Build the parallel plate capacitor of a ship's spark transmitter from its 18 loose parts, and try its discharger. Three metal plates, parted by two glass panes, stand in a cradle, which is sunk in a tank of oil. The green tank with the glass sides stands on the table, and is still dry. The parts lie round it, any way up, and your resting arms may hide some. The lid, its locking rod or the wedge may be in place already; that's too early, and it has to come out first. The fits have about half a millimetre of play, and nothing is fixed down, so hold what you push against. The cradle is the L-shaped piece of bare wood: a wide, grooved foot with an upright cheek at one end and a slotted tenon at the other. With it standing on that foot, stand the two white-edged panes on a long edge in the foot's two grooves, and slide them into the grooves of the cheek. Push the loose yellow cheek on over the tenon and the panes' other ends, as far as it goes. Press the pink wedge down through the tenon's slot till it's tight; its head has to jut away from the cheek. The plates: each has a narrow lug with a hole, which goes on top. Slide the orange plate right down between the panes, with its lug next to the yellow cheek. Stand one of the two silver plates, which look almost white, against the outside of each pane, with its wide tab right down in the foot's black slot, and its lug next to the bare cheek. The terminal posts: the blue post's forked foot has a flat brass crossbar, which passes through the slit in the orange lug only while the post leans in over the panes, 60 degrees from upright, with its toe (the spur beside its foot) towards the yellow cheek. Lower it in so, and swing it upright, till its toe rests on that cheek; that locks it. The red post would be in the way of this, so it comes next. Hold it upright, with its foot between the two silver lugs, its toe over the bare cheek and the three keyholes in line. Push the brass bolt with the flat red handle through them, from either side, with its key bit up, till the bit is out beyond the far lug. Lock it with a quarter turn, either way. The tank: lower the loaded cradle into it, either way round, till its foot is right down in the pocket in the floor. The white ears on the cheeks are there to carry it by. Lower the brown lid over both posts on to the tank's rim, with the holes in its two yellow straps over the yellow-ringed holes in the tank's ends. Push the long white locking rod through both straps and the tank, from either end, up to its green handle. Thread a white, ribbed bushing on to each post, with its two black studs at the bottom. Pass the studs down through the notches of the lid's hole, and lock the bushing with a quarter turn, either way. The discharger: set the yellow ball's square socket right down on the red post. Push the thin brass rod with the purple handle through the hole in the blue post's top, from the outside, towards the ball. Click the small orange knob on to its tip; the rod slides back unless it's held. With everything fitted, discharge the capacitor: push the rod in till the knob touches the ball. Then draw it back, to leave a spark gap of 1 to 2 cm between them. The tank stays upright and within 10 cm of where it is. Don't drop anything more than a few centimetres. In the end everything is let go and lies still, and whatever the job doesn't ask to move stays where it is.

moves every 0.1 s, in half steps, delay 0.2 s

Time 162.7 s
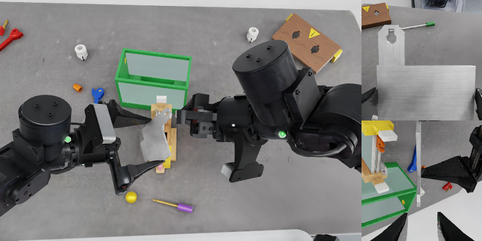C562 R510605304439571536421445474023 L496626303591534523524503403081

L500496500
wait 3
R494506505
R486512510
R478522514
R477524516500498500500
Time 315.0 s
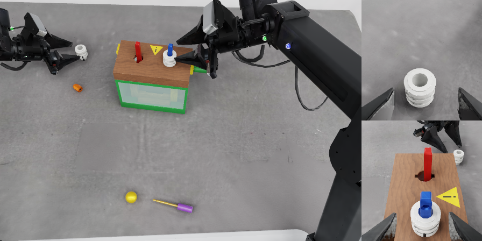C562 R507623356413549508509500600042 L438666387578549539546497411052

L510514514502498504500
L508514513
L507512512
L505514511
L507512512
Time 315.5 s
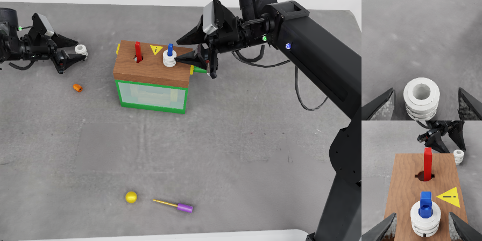C562 R507623356413549508509500600042 L440668389578549539546498411052

L504510512
L499508509499498504460
L495506507499498504460
L495506504498496503463
L494508501499496502472
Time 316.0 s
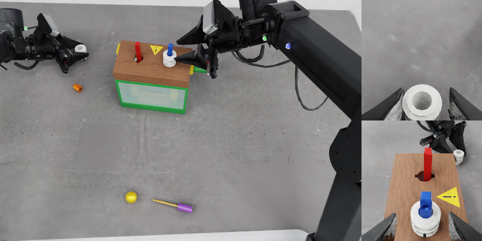C562 R507623356413549508509500600042 L442669391578549539546499411029

L495506504501498503472
L496506502499498504472
L494506501
L494506501
L496506502
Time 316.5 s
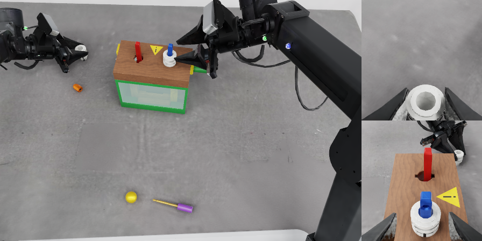C562 R507623356413549508509500600042 L442669391577549540546499411029

L497506501
L497506501
L497504501
L497504501
L497504501
L497504501
L497504501
L497504501
L497504501
L497504501
L497504501
L497504501
L497504501
L497504501
hold
R503498499509498501508 L497496501
R504498498519494501508 L497488501
R511494495540486501519 L505462496498502499490
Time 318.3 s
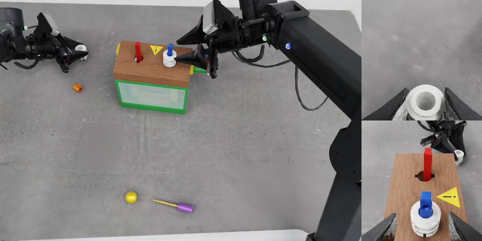C562 R508623356413549508509499600045 L442669391577550540547499412029

R515492493558482504516 L514438490
R519490494574476505514 L536398479502510494490
R520486492586472506507 L557364474505518489490
R521486490590472503500 L568348464506522487490
R520484489591472504500 L574350456505522486490
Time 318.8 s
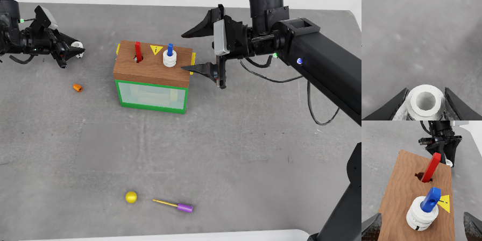C562 R512622353410540516495455589070 L442658389573556540548499412029

R520484489591470504500 L579350452503524485490
R521486488591470504500 L580346451503524485490
R519488486583474503500 L583356443501526484490
R516488487575476503500 L585368437500526483490
R512492489557484502500 L599398427500530483490
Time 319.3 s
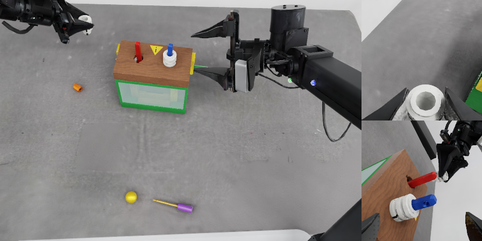C562 R518621350404523517484408536070 L456629381577556531537501407029

R508496491538488502500 L609418419500532483490
R503500495519494501500 L611444419500532483490
R501502498506498499500 L611460419501532484490
R500506500 L591472434501528484490
R500506500 L568478450504522483490
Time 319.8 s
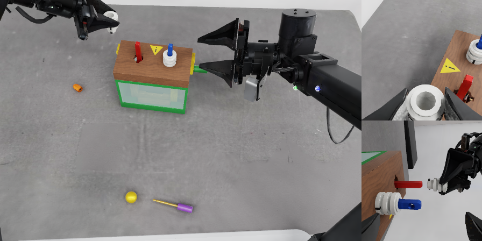C562 R520620348402517514484401506070 L477619366581556515520498402029

R500506500 L540478469504514483490
R500506500 L528472480504512483490
R500506500 L519466486504510483490
R500504500 L517466485501510484490
L517464485501508484490
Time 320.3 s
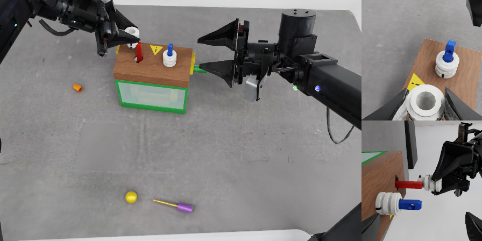C562 R520620348402517514484402506070 L484621361582556510513499401029

L517464485501508484490
L517464485501508484490
L517464485501508484490
L516468487500508486490
L513478492501506488490
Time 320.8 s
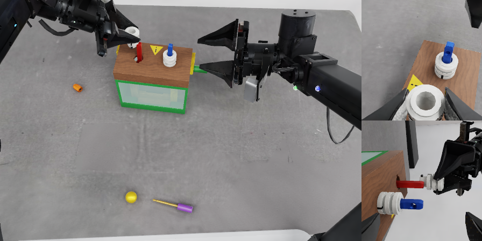C562 R520620348403518514483402507070 L484620361583554510512499401029

L507488493500504493490
L502496497
hold
hold
hold
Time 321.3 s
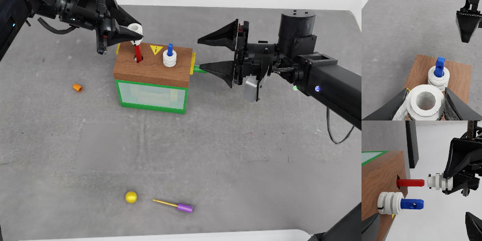C562 R520620348403518514483402507070 L486617359586550508509499400029

L499502502
L499502504
L499502504
L498502506501502498490
L499506504
L498508503
L499510502
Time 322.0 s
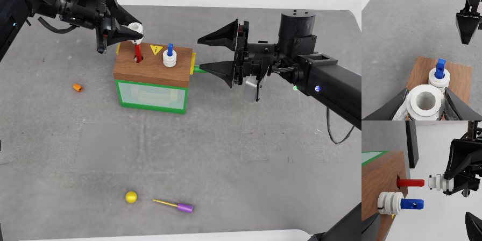C562 R520620348403518514483402507070 L486617360587549507509499400029

L499514502
L499516502
L499514502
L499508502
L499504502
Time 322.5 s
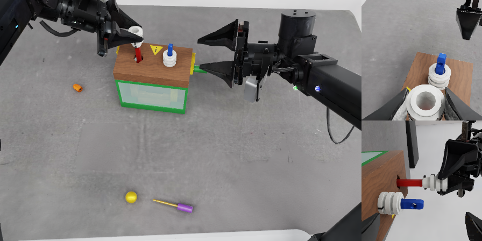C562 R520620348403518514483402507070 L486620360587549507509498400029

hold
hold
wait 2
L499512502
L500524500
L500536500
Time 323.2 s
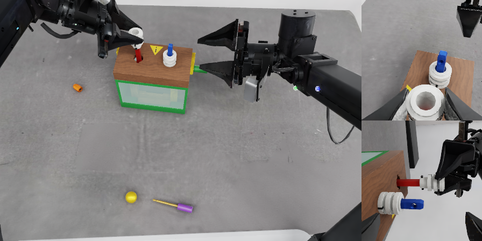C562 R520620348403518514483402507070 L486621360587549507508499400029

L500538500
L502530501
L501522503
L502520501
L502514501
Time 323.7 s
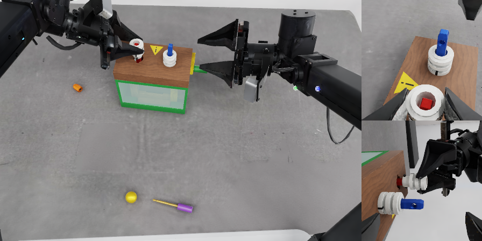C562 R520620348403518514483402507070 L486629360587549507508499400029

L502512501
L502514501
L502512501
L500514500
L500518500
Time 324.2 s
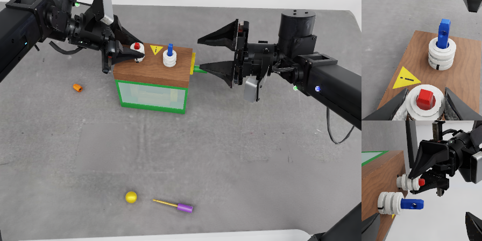C562 R520620348403518514483402507070 L486632360587549507508499400029

L500514500
L500510500
L500510500
L500508500
L500506500
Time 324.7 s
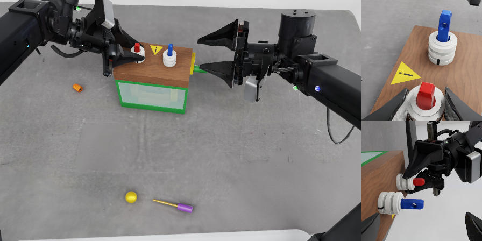C562 R520620348403518514483402507070 L486634360587548507508500400029

L500506500
L500506500
L499506502
L499506502
L500506500
L499506502
L499506502
L500504500
L500504500
L499504502
L499504502
L499504502
hold
L499504502499494502490
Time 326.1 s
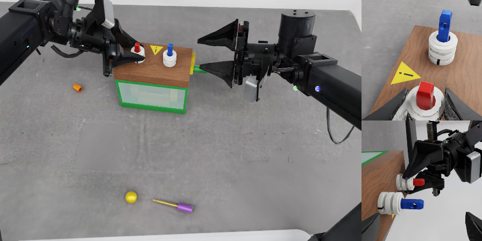C562 R520620348403518514483402507070 L486634360587548507508499400029

L499504502499490502490
L499506504501476503490
L498508506499466504490
L495506511498454503490
L495506511497446501490
L492504512497442501490
